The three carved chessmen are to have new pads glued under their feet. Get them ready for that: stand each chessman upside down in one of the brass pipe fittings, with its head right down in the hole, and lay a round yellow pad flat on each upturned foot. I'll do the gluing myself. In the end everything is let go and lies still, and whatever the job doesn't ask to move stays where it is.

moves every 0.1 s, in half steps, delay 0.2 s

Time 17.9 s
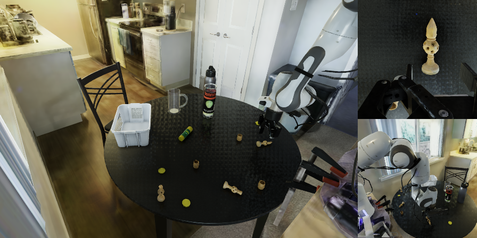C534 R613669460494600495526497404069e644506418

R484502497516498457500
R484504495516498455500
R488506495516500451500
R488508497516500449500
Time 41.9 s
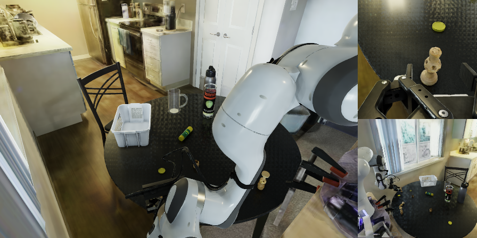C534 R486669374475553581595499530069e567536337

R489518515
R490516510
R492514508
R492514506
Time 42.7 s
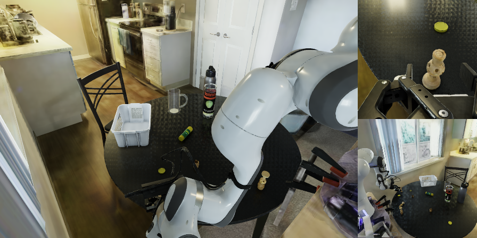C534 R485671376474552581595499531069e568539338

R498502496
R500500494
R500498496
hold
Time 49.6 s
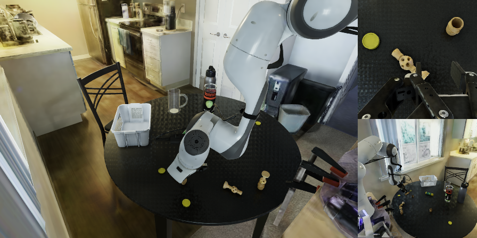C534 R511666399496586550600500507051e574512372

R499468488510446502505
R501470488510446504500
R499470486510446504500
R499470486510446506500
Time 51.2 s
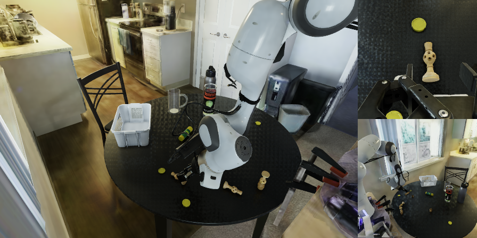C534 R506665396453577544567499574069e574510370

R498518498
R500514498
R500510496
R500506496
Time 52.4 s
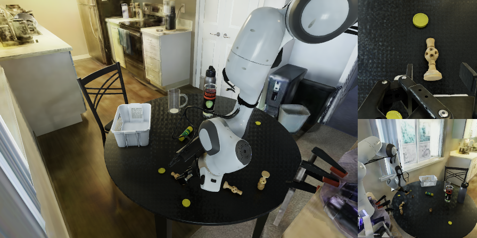C534 R506669396452577543566500575069e574513371

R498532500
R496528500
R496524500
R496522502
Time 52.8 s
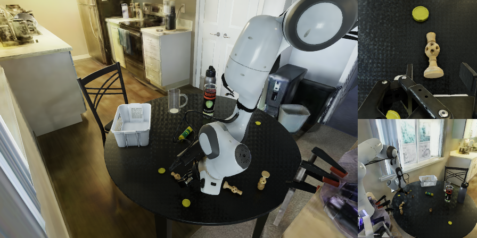C534 R507674396452577542566500575069e574517371

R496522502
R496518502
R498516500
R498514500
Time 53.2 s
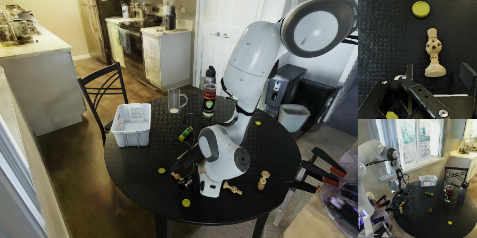C534 R507677396452577542566500575069e573521372

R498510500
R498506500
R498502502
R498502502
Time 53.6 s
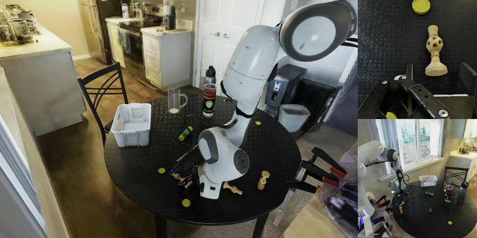C534 R507679396452577542566500575069e573522372

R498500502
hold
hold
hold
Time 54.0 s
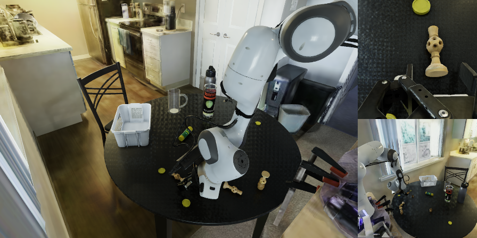C534 R506679396452577542566500575069e573523372

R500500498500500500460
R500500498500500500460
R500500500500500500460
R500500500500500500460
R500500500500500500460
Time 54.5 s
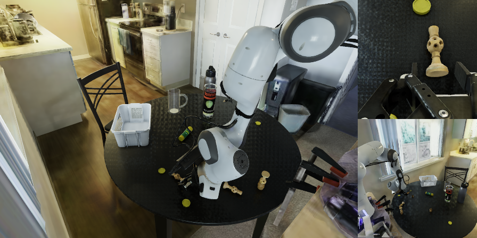C534 R506679396452577542566500575052e573523372

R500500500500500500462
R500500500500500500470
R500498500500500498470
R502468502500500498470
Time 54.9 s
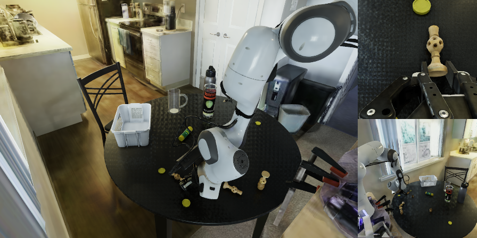C534 R506679396452577542566500575030e573523372

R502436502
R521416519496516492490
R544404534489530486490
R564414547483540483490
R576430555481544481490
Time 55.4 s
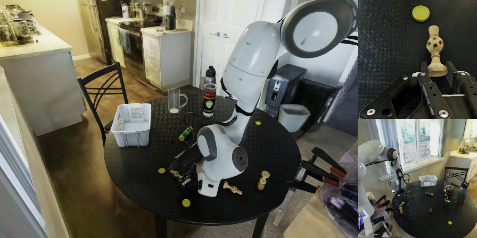C534 R505676396452576543567501574030e573521372

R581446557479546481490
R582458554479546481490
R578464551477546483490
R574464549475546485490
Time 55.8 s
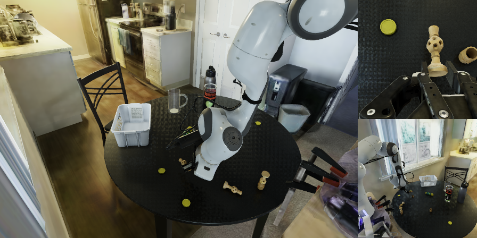C534 R513667406469584545584501555030e576511375

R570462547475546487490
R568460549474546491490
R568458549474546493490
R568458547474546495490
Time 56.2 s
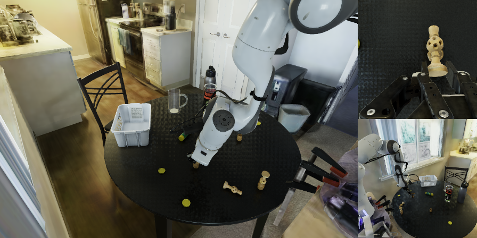C534 R523665415486590541595500532030e579508379

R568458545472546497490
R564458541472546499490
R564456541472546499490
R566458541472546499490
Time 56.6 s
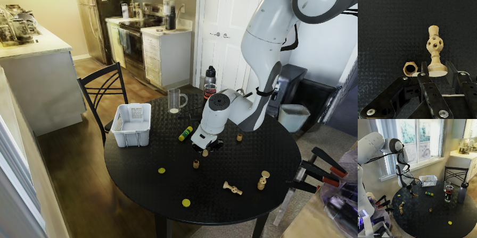C534 R532663424497595531600500507030e586505388

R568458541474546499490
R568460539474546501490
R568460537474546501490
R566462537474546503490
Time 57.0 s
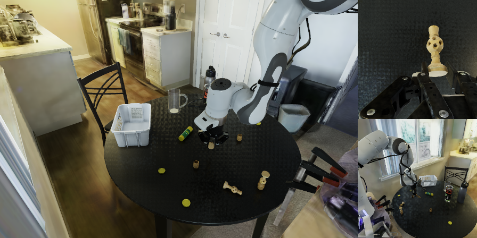C534 R540660433501598518598502482030e598503400

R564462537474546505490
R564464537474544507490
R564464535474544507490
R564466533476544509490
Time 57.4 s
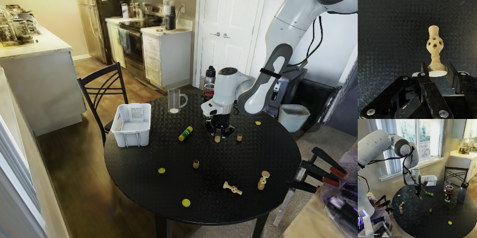C534 R548657440501600507592502461030e609502407

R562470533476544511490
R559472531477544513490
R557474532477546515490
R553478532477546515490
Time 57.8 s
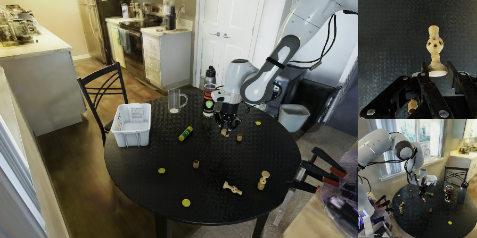C534 R558653450494600496577502437030e625501414

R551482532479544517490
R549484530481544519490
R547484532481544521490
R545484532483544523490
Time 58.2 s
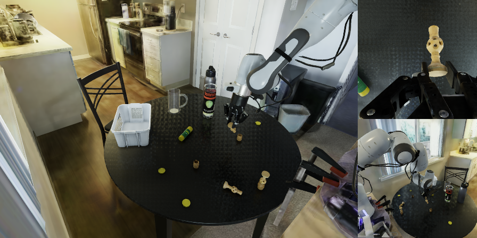C534 R566650458485598491561502421030e638501417

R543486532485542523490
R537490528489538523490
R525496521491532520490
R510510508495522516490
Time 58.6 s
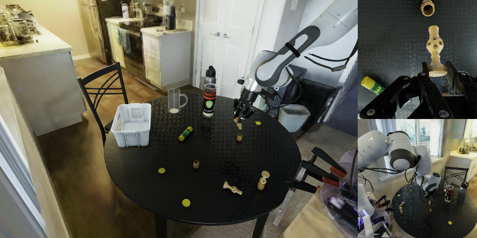C534 R575647466473596488541500409030e651503418

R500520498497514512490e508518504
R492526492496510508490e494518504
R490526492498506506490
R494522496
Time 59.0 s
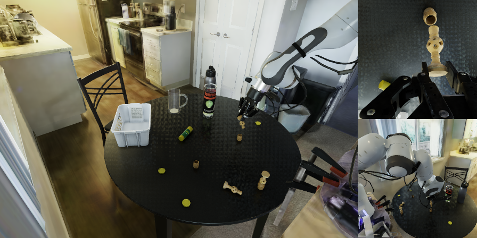C534 R580647471463592490526500403030e660506418

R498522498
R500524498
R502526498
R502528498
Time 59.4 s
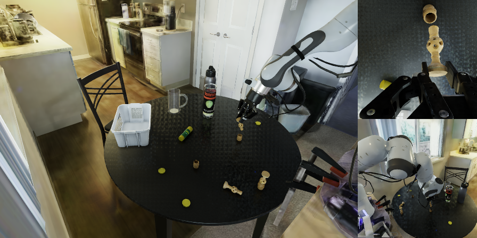C534 R579650470461591490523500403030e660509419

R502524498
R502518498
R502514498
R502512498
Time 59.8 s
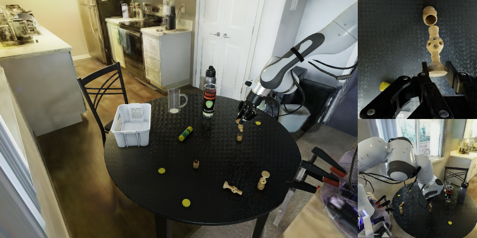C534 R579652470460591490523500403030e661511419

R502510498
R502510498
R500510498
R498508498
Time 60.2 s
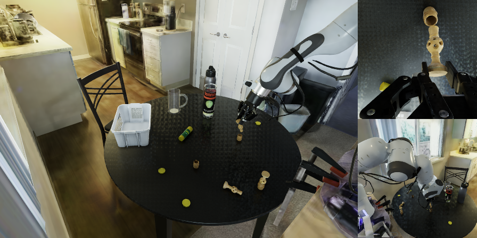C534 R579652470460591490523500403030e660511419

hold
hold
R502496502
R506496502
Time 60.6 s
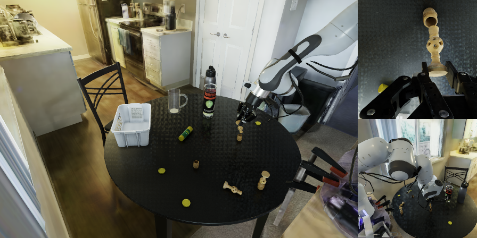C534 R579654470461591490524500403030e659511419

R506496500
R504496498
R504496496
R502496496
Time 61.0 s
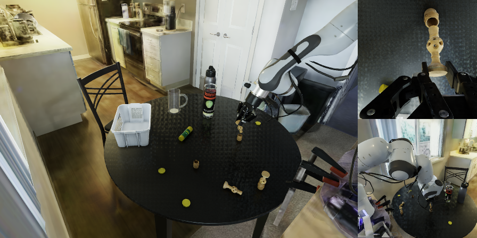C534 R579654470461592491524500403030e658511419

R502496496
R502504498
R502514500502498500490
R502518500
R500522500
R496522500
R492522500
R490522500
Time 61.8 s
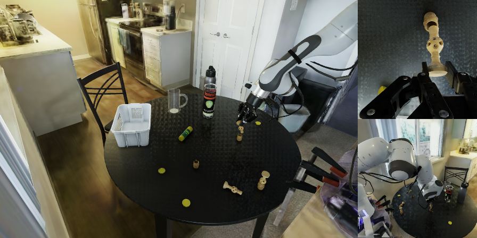C534 R580655470461592491524501403030e658511419

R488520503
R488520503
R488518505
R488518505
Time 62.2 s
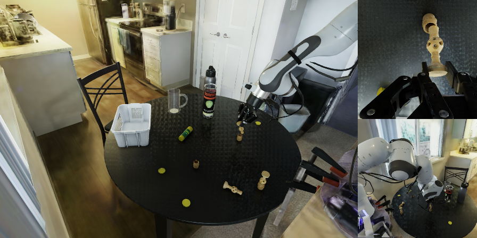C534 R581655470462592491525500403030e658512419

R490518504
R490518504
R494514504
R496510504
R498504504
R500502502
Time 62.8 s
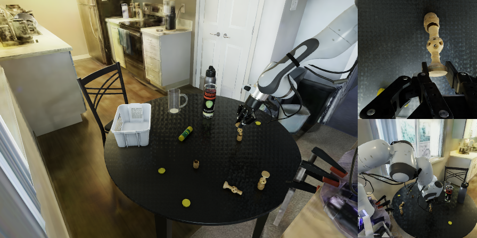C534 R579658470461592491524501403030e657514420

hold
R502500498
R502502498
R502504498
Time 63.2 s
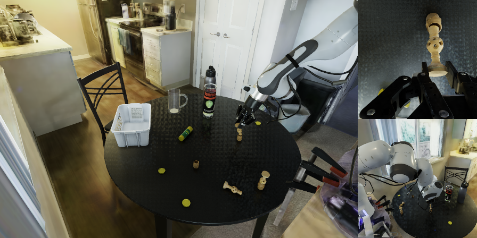C534 R579658471461592491524501403030e657515420

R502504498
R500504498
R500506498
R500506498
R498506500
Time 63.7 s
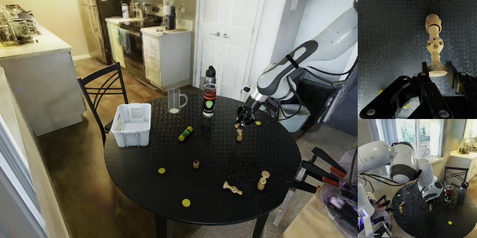C534 R579659470461592491525501403030e657516420

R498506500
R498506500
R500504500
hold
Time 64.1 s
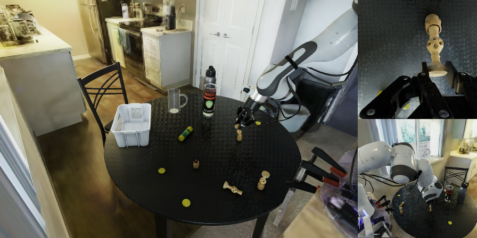C534 R579660470461592491525501403030e657517420

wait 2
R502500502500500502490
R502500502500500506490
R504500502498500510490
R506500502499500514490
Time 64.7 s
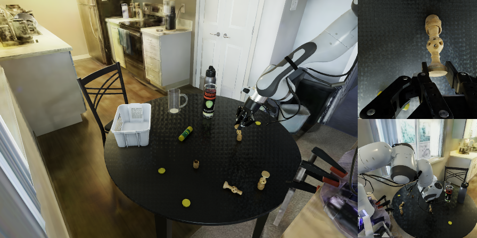C534 R579661470461592491525501403030e657517420

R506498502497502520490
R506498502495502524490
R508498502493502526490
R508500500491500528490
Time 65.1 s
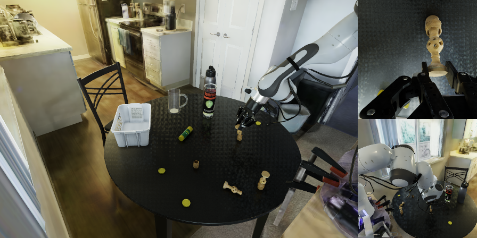C534 R580661471457590492525503403030e661520420

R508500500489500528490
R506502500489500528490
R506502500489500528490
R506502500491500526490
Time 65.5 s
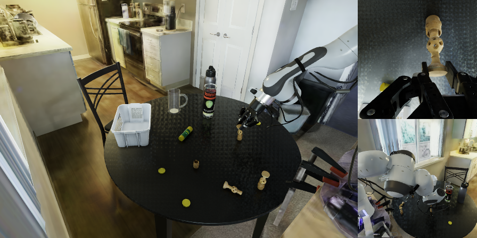C534 R582661471448585490524504403030e670526418

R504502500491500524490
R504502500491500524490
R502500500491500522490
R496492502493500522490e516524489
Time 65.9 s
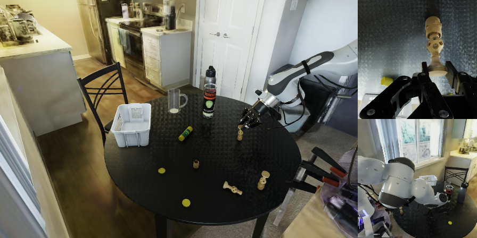C534 R584662472440579488524504403030e678532415

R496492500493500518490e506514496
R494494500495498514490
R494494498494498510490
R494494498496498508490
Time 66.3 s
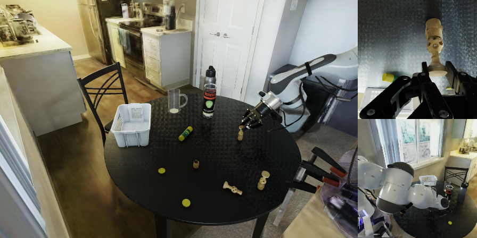C534 R585663472434574487523503403030e680536414

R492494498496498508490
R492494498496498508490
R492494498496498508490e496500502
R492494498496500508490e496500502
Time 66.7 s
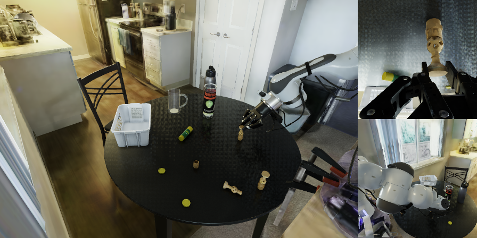C534 R585663472433573486523503403030e680536414

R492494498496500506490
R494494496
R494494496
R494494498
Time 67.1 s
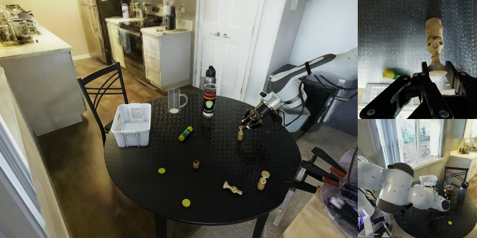C534 R585663472431571486523503403030e680537414

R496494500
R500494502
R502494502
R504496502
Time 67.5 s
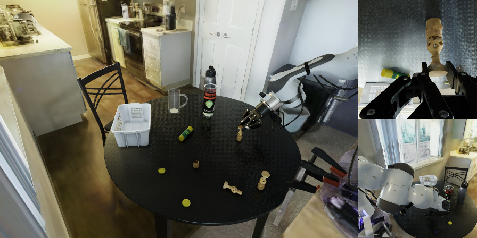C534 R583663471431570485524502403030e680537414

R504496502
R504496500
R504496500
R504496500
R504496500
R504496500
R504496500500498500539
R502496498500498500539
R502496498500500500539
R502498498500500500531
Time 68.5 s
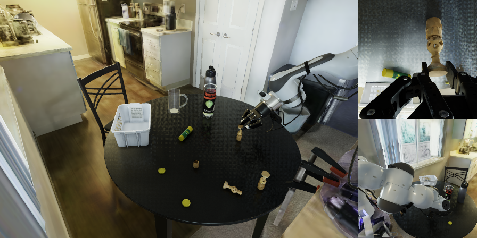C534 R584662472431570485524502403030e680537414

R514468499500500500522e506460502
R526440501500500498513e518434499
R523432475503506484500
R516432445505514470500
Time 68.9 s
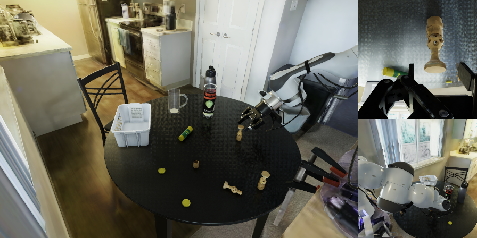C534 R584661473430570485523503403067e680534414

R496456414506520458500
R483480395506524450500
R488496414504520458500
R487498423504520458500
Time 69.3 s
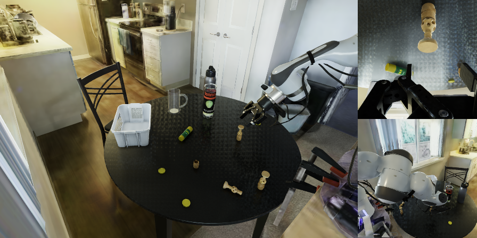C534 R584653468437577491518503402070e678521415

R487496429506524456500
R498496448504520464500
R490494444506520462500
R486492445504522462500
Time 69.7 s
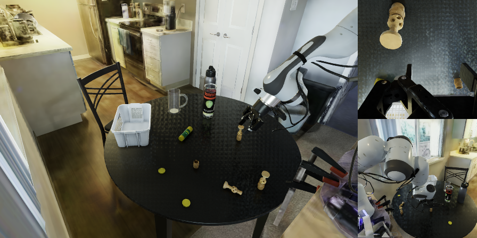C534 R580654455452588496509501400070e661508418

R485494441504524460500
R477494435504522460500
R475492437504522462500
R477492441504522464500
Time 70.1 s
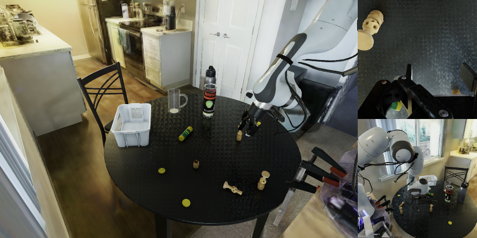C534 R577655446469595499501499400070e637498415

R482494445505522466500
R485498443503520468500
R487500440499520466500
R487502438497522466500
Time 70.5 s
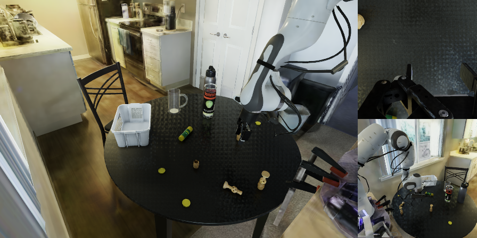C534 R571655437486599502492501400070e610492403

R483504437494524464500
R475506433494524462500
R471510429494526460500
R469514425494526456500
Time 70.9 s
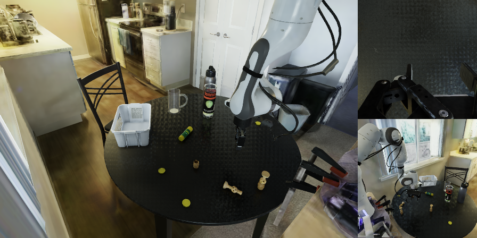C534 R568655426504600499482499402070e592490386

R482518451497520466500
R484526457496520464500
R488532456494522460500
R497534474497518468500
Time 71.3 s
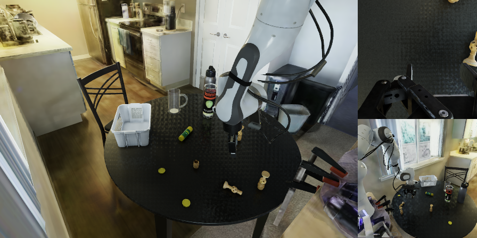C534 R561653412521597491472498404070e580490368

R491534468496518464500
R488536458492520460500
R495534472496516464500
R489538468494516462500
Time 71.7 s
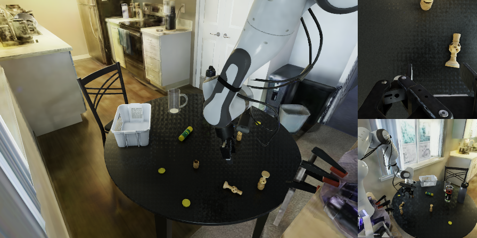C534 R557653402533593481461495408070e576494362

R491540466494516460500
R495540474496512464500
R495554482499510470500
R499564488499508474500
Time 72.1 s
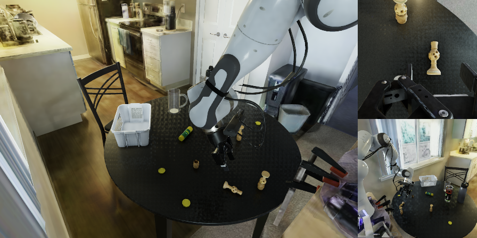C534 R554654393544585470452494412070e573501361

R504568492499508476500
R506562500501506482500
R508560508503504486500
R513556513504504490500
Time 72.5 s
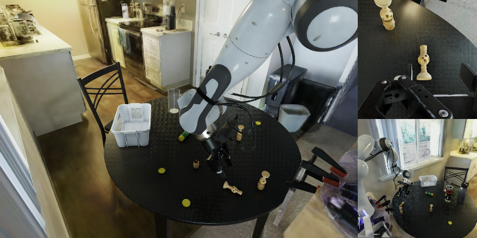C534 R551657388551579466448496414070e571509361

R515552515504502492500
R515550515504502492500
R515546515504502492500
R517546515504502492500
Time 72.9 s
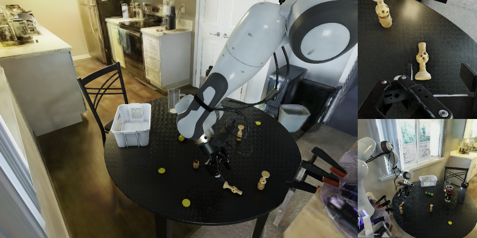C534 R550661388552578465448497415070e570514362

R517546513506502492500
R517544513506502492500
R519538513506502492500
R519534513506502494500
